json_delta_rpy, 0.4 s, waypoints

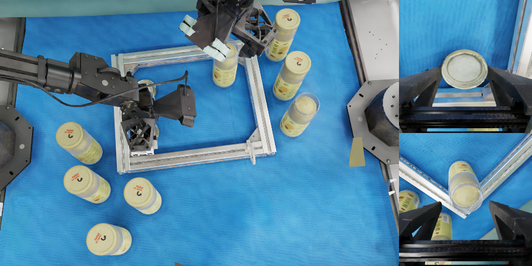R 141 -88 178, 4 12 -99, 68 73 11, 62. L 15 105 25, -1 0 -100, -100 -4 1, 55. Camera -255 -12 784, 32 -1 -95, -6 -100 -1

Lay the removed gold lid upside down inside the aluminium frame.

{"right": {"position": {"x": 12.5, "y": -1.8, "z": 4.3}, "rotation": {"roll": -6.4, "pitch": 2.7, "yaw": -4.1}, "grip": 1.00}, "left": {"position": {"x": 4.7, "y": -0.5, "z": -9.2}, "rotation": {"roll": -0.1, "pitch": -0.1, "yaw": 0.9}, "grip": 0.65}}
